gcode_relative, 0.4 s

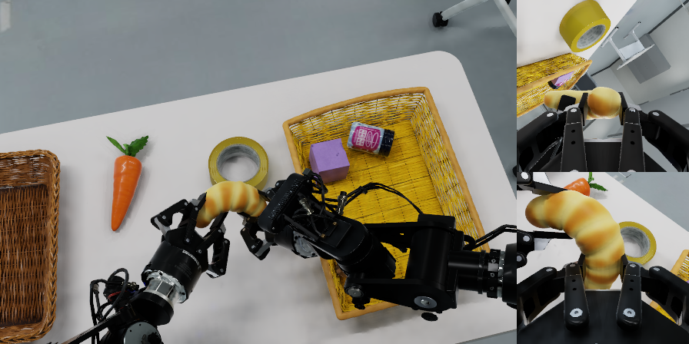R 459 -68 152, 63 42 -65, 66 -73 16, 40. L 458 -4 174, 79 -53 -32, 61 56 56, 39. Camera 66 -1 1107, 42 -8 -90, -19 -98 0

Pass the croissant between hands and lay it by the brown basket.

T1 G91 G1 X-0.1 Y1.1 Z0.0 A0.0 B0.0 C0.0 S59.6
T2 G91 G1 X-1.0 Y-1.3 Z0.0 A0.0 B-0.1 C0.0 S0.0
